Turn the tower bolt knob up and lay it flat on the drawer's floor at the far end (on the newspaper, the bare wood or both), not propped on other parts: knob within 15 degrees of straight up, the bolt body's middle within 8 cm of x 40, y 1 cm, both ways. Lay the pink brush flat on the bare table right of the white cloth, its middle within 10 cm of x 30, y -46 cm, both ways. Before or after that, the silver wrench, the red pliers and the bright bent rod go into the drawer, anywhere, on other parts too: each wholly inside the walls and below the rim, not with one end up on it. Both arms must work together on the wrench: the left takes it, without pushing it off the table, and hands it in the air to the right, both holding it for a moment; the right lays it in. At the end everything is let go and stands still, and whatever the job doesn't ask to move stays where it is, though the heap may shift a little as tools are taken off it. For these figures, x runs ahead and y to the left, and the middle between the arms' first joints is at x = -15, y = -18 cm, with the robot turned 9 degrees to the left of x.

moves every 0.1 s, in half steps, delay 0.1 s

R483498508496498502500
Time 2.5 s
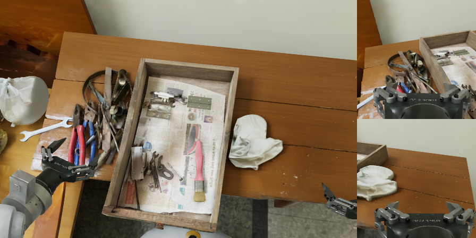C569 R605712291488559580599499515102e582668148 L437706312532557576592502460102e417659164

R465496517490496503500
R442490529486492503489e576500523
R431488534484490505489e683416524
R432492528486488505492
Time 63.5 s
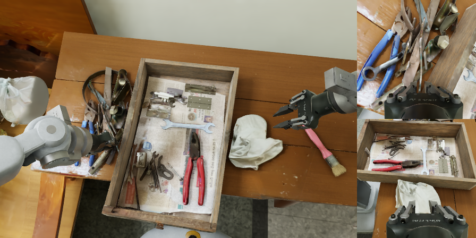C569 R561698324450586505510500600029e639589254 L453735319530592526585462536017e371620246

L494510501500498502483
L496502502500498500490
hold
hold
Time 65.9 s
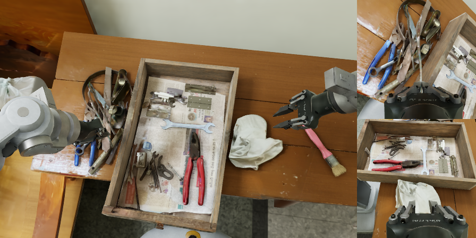C569 R561698324450586505510500600029e639589254 L450713320530592526585462537004e370620236

L522498502
L543498504498500502496
L564496502
L571494506
L573494506498502500496
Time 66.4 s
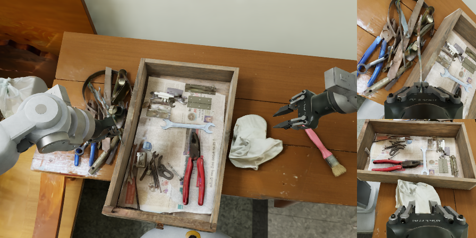C569 R561698324450586505510500600029e639589254 L460712321529592525585463537004e371620245

L571496506496502500496
L571496508
L569496508496500502496
L545496504e521518552
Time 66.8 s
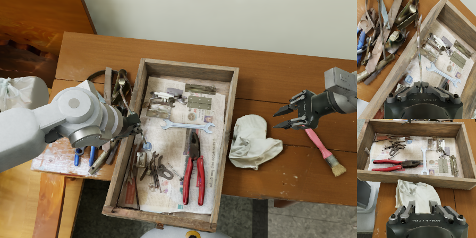C569 R561698324450586505510500600029e639589254 L475712322529593523586464538004e375621262

L545504508e522526548
L555516507
L571516506496502500496
L541512506
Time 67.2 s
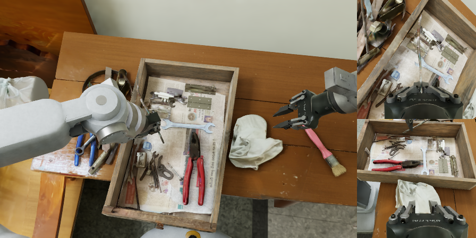C569 R561698324450586505510500600029e639589254 L487713323529593522586465538004e381625274

L523532506e520538526
L520558502498498502496e522554520
L528572496
L516544503496500500496
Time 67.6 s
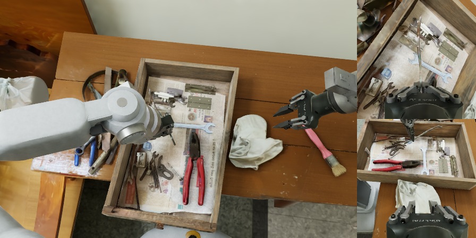C569 R561698324450586505510500600029e639589254 L494721324528594520586466538004e386631281

L506548501
L508562503498498502496e516550505
L504554496e514552501
L500534500
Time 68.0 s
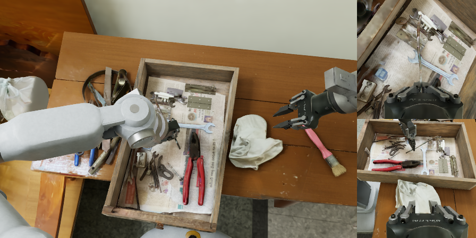C569 R561698324450586505510500600029e639589254 L497731323528594519586467538004e390638284

L497528506
L498522500498500500521
L496510498498500500521e499512494
L498502502500500500518e499510494
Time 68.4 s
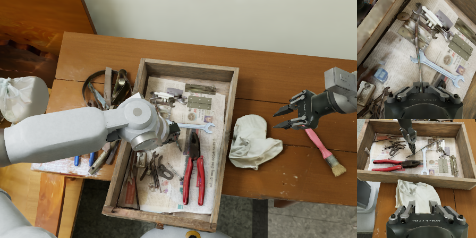C569 R561698324450586505510500600029e639589254 L497736324528594518586467539013e391642284

L496502500500500502506
L496502500
hold
hold
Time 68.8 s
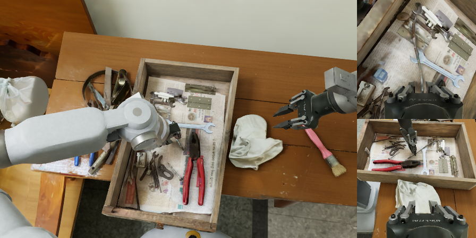C569 R561698324450586505510500600029e639589254 L497736324527594518586467539024e391643283

hold
L492482501504498502500
L486464501508498503500
L478430502515496507500
L472410501521494508500
L472400501523494508500e475488470
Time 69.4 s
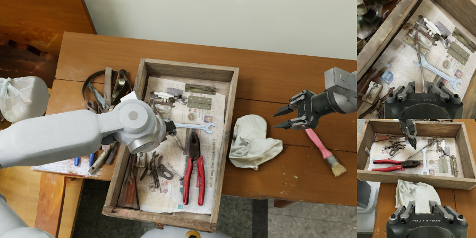C569 R561698324450586505510500600029e639589254 L492727325522594526586468540024e388640281

L471404495521494508500e480492474
L481426494516496505500
L490446495512498503500
L496474498506500501500
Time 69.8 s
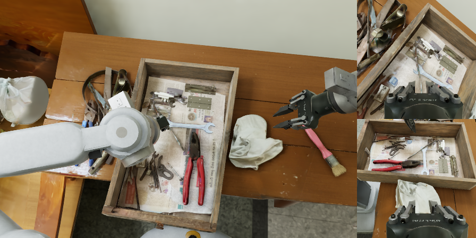C569 R561698324450586505510500600029e639589254 L486710325516591539586468539024e385637277

L500490500
hold
hold
hold
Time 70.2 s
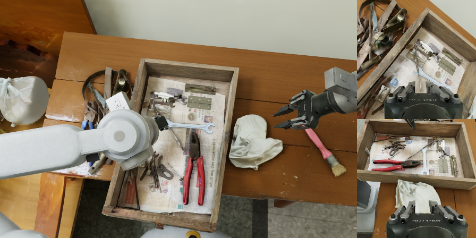C569 R561698324450586505510500600029e639589254 L486708325515590541586468539024e384636277

hold
hold
hold
hold
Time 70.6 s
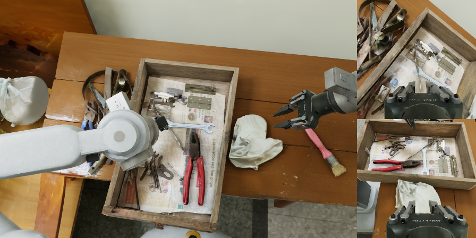C569 R561698324450586505510500600029e639589254 L486708325516590541586468538024e384636277

hold
hold
hold
hold
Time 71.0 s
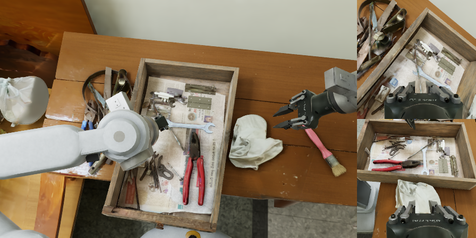C569 R561698324450586505510500600029e639589254 L486708325516590541586467538024e384636277

hold
hold
hold
hold
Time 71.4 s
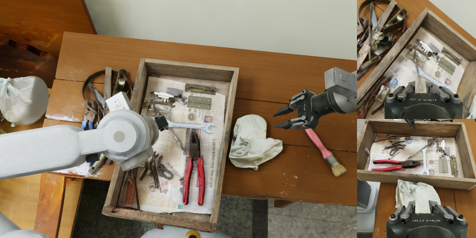C569 R561698324450586505510500600029e639589254 L486708325516590541586467538024e384636277

done
